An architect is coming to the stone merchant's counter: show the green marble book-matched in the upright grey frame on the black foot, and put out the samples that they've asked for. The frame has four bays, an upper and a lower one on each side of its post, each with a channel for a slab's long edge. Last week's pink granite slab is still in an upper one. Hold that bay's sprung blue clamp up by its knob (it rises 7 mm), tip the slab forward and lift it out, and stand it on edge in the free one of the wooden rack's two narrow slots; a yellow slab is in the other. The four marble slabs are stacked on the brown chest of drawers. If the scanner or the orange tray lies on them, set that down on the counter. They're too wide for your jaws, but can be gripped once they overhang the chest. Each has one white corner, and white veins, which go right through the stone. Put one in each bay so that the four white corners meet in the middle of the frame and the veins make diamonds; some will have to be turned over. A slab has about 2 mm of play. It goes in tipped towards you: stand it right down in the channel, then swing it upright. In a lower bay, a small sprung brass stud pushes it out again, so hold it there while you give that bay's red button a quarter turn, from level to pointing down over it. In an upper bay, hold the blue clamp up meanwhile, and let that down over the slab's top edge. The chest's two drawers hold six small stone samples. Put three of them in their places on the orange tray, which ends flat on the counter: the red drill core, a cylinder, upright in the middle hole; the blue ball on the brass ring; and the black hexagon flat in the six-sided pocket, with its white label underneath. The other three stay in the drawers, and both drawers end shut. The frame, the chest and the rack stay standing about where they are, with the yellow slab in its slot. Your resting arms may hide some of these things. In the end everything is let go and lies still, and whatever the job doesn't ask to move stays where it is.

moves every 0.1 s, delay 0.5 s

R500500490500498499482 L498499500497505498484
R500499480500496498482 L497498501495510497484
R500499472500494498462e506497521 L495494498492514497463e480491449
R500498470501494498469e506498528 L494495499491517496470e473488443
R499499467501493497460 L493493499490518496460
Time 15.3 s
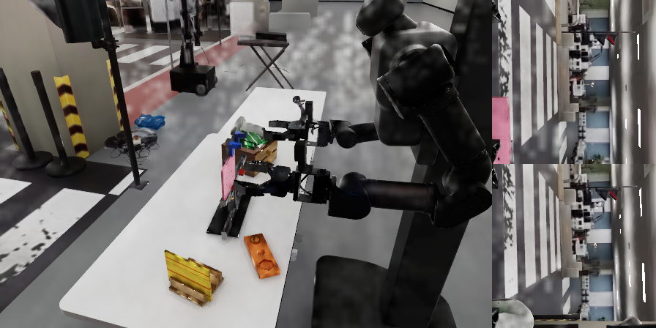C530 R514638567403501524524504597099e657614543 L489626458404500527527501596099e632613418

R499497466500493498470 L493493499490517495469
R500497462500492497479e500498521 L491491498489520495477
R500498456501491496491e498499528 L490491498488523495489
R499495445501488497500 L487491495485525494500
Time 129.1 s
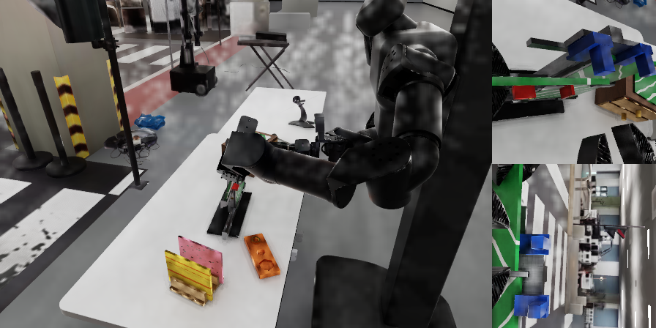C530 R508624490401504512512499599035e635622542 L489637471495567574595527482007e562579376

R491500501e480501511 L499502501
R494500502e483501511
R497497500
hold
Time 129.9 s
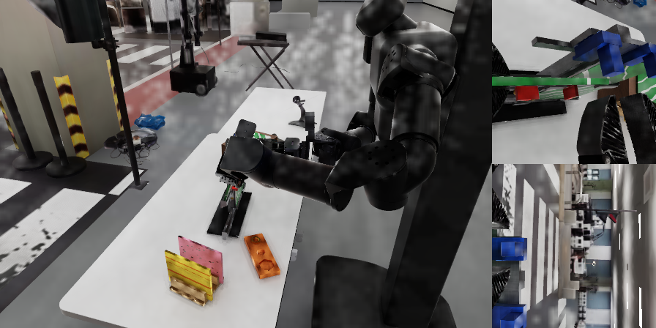C530 R500620489402501518518500598035e619623543 L488639472495567574594527482007e562581377

R484500502
R478500505500501500495e474499507
R477500506500501500495e469498511
R481496504501500501495
R487497502
R493500501500500500470
R497500502500500500471e491499506
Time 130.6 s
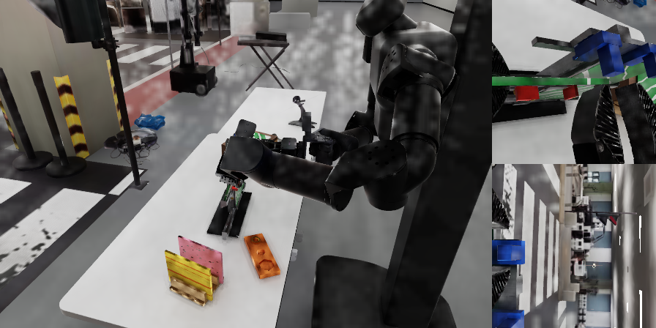C530 R496621489402502517517500598035e617623543 L488639472495567574594527482007e562581377

R499500500500500500480e492499506
R499500497500499500486
R499500497500499500486
R499500497500499500486
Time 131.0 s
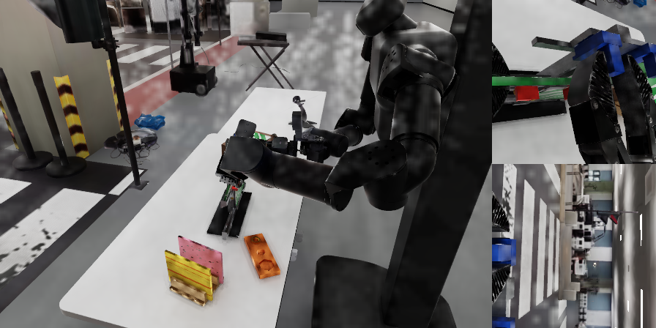C530 R490620490402501518518499598025e609623545 L488639472495567574594527482007e562581377

R499494497
R499488497
R499490497
R499495497e492498505
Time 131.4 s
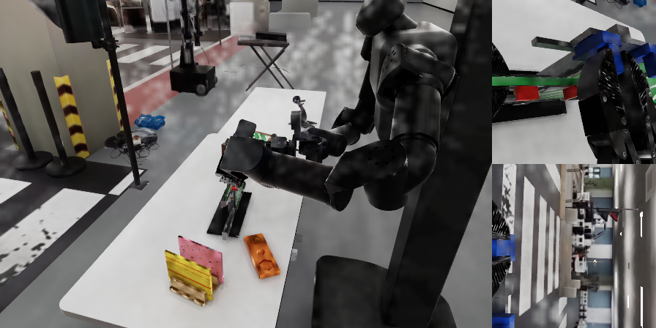C530 R490620491402501519519499598016e607622546 L488639472495567574594527482007e562581377

R499496497e492498505
R499496497
R499496497
R499496497
R499496497
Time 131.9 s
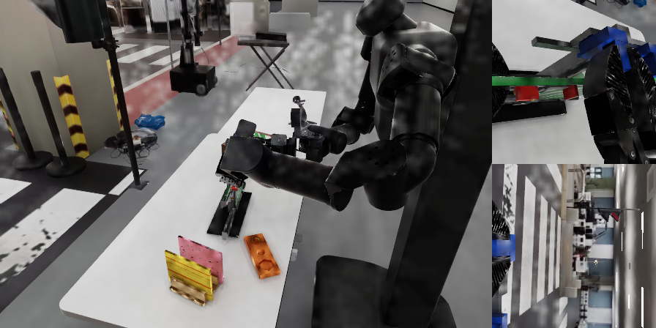C530 R490619491402502519519499598016e607622547 L488639472495567574594527482007e562581377

R499496497
R499496497
R499496497
R499496497
R499496497
R499496497
R499497497 L498501500499500497493
R499498497 L496500501498500494493
R499498497 L494500501498500491493
R499498497e486497509 L493500501498500490493
R499497497e483496511 L492500501498499489493
R499496497 L492500501498497489493
